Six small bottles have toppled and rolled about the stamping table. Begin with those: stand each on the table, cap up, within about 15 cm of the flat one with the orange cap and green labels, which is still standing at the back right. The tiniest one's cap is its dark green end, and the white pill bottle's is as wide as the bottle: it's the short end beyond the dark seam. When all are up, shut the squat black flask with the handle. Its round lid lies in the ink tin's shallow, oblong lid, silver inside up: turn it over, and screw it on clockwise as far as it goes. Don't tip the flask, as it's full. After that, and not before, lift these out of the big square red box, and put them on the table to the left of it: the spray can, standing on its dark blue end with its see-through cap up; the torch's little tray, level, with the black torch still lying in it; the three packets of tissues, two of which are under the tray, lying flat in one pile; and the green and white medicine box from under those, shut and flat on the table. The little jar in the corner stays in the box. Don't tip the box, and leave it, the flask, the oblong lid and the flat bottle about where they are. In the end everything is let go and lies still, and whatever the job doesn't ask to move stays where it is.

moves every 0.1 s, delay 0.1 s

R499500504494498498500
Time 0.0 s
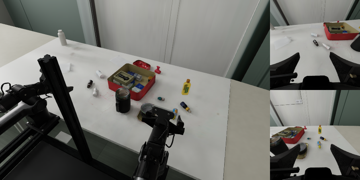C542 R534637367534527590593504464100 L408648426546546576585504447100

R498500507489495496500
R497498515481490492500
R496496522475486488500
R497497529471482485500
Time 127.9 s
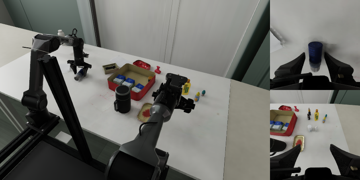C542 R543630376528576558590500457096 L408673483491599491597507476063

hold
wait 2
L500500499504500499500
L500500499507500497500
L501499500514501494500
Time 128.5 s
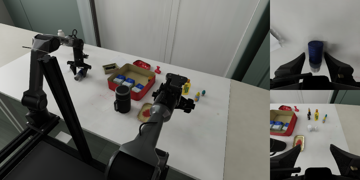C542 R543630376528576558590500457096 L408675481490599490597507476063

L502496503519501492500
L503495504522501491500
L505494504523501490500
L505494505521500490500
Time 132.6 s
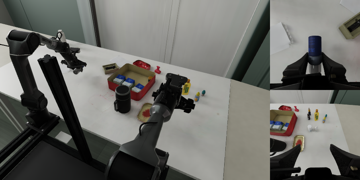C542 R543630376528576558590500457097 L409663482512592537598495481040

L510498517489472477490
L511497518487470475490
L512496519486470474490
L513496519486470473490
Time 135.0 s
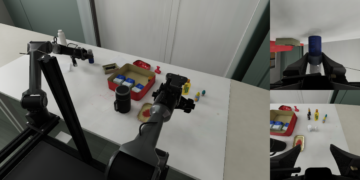C542 R543630376528576558590500457097 L424659525582541539458498591040

L503513500500500497490
L503509499
L503507499
L503504498
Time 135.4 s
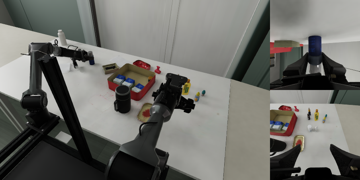C542 R543630376528576558590500457097 L424662526583540539458499591040

L502504498499500498524
L502505498499500498524
L503505498499500498519
L502505498
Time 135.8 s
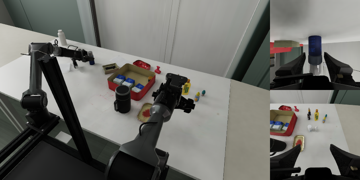C542 R543630376528576558590500457097 L424662526583540540457499591062

L502505498
L502505498
L502504498
L502503497
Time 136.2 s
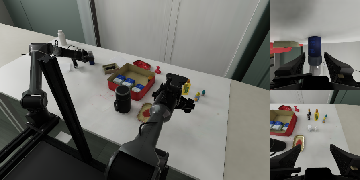C542 R543630376528576558590500457097 L424662526583539540457499590062

L502502497
L502501498
L502500499
hold
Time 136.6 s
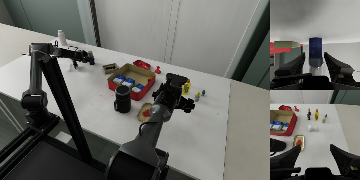C542 R543630376528576558590500457097 L424663525583538540457500590062

hold
L501487499
L500474499
L506453496503503504500
L512437492505507508500
L527442478506513517500
L541453465505519523500
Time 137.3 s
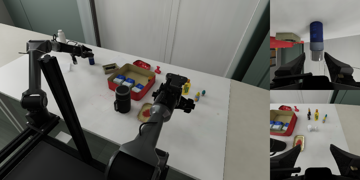C542 R543630376528576558590500457097 L426650524583541537461496592062

L550471453503521527533
L552484448502521528533
L550492446502520528518
L548495447503519528500
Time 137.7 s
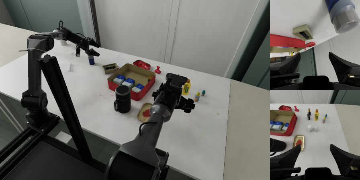C542 R543630376528576558590500457097 L443641508576563518488486598094

L546497447504518527500
L544499447505517526500
L543501448506516525500
L543502449507515524500
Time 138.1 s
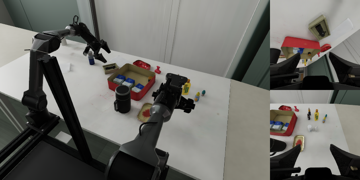C542 R543630376528576558590500457097 L461643489556583503516486598095

L539504452508513523500
L536506456508512521500
L527510466507510518500
L521515475504508515500
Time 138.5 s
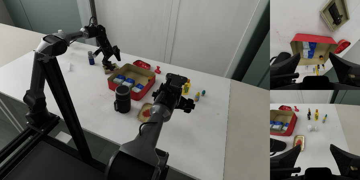C542 R543630376528576558590500457097 L475646470534594499538488592095

L511519488502504511500
L503520499501501507500
L500511506502500503500
L500503507
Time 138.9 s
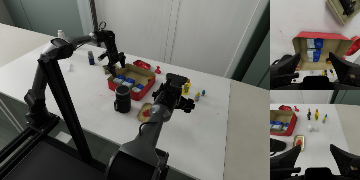C542 R543630376528576558590500457097 L479653463522597496545493589095

L500499507503499500500
L500498507503499499500
L501498507503499499500
L501498507503499500500
L500498506503499500500
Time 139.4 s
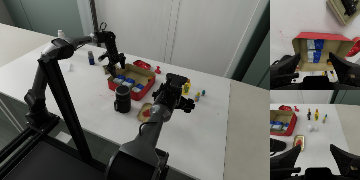C542 R543630376528576558590500457097 L479653463521598496545494589095

L501498505
L501498503
L501498502
L501498501
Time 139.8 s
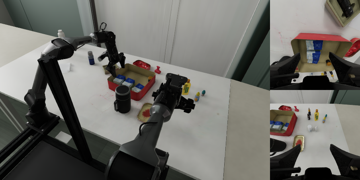C542 R543630376528576558590500457097 L479653464521598498545492589095

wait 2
L501511501499501501500
L501524501497501503500
L500534501496502505500
L500539500495502505500
L500534500497502503500
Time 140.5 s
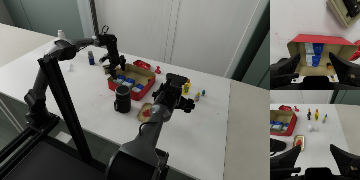C542 R543630376528576558590500457097 L479660465518598495544496590095

L500527500
L500520500
L498518498
L498513497
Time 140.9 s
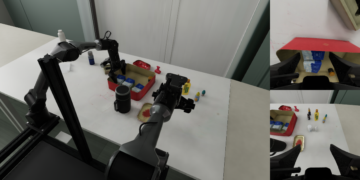C542 R543630376528576558590500457097 L479667466517598495545496589095

L498510496
L498507496
L498506496
L497507496
L497506496
L498505496498501501468
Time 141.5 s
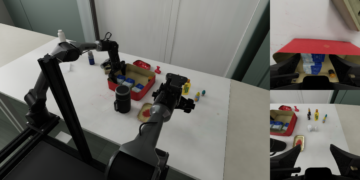C542 R543630376528576558590500457097 L479669466517598495545497589095

L499503497499500501468
L500502498499500500482
hold
hold
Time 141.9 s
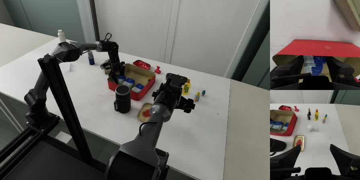C542 R543630376528576558590500457097 L479670466516599494546497589065

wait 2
L500493499
L499486499
L500479499
L500472500
L501470501
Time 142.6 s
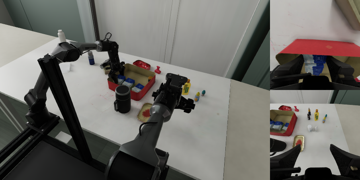C542 R543630376528576558590500457097 L478669465515599492547500589065

L502470502503499498500
L502477503503499498500
L501483503502499498500
L501487504
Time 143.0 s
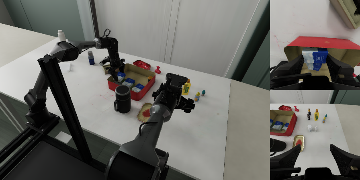C542 R543630376528576558590500457097 L478664465516598493547499589065

L501488503
L501488503
L501488503
L501490503
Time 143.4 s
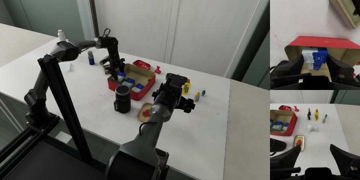C542 R543630376528576558590500457097 L479663465516598493547499588065

L501493502
L500497501
hold
hold
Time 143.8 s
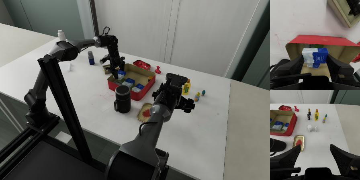C542 R543630376528576558590500457097 L479660465518598494546497589065

hold
L491493497501498500500
L483485493501495500500
L467479491500493500500
L455477493500492501500
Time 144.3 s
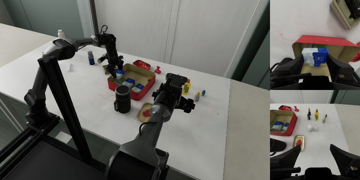C542 R543630376528576558590500457097 L475657463517598494544498590065

L442490502501495501500
L436503509501499501500
L445524513501504500500
L458539514501507500500
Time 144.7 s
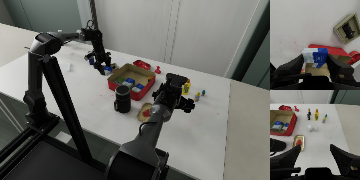C542 R543630376528576558590500457097 L456652463517598495538498593065

L475546510500508500500
L485547508500507500500
L493545504499505500500
L497542501
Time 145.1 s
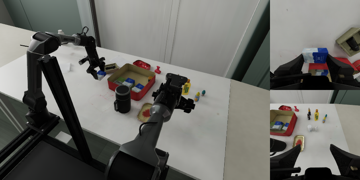C542 R543630376528576558590500457097 L447664467516599494544498590065

L499534500
L500528500
L500521500
L499518499
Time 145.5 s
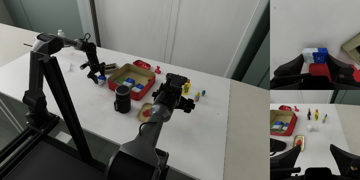C542 R543630376528576558590500457097 L446673467516598494546498589065

L499512498
L499507498
L499506498499500501529
L499506498499500501529
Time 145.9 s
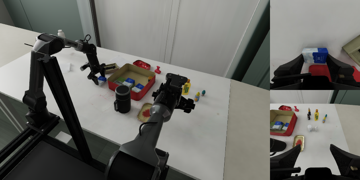C542 R543630376528576558590500457097 L446674467517598494546498589071

L499506499500500500515
L499506499
L499506499
L499506498
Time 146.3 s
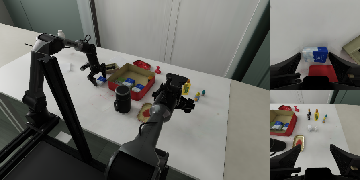C542 R543630376528576558590500457097 L446675467517598494546498589093

L499505498
L500504499
L500503499
L500502499
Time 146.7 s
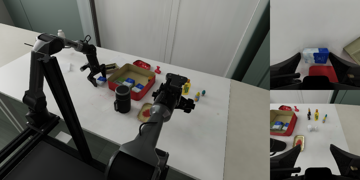C542 R543630376528576558590500457097 L446675467516598494545498589093

hold
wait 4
L499487500
L498474501
L508455500500501499500
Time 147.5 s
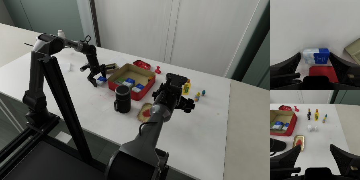C542 R543630376528576558590500457097 L446675466516598493546498589093

L517439500501501497500
L537440495501501494500
L553447489501502492500
L566458484501503490500
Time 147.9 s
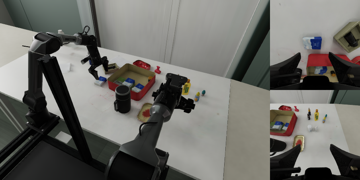C542 R543630376528576558590500457097 L453659467521598494546496588093

L572465482500502489500
L570476482498502490500
L566482482497502491500
L554492483496503494500
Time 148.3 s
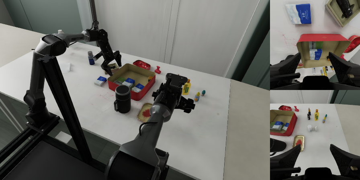C542 R543630376528576558590500457097 L476649463532595494548489587093

L544500484495503497500
L527508489495502500500
L514513492496501501500
L506508495
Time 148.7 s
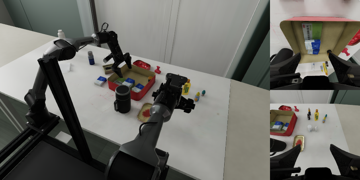C542 R543630376528576558590500457097 L490651459535593489551491586093

L503501497
L503497497
L503496497
L503496497
L503496497
L502496498
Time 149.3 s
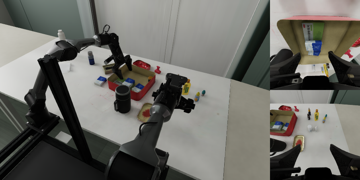C542 R543630376528576558590500457097 L490654458534593488551493586093

L502497499
L501497500
L501498500
hold
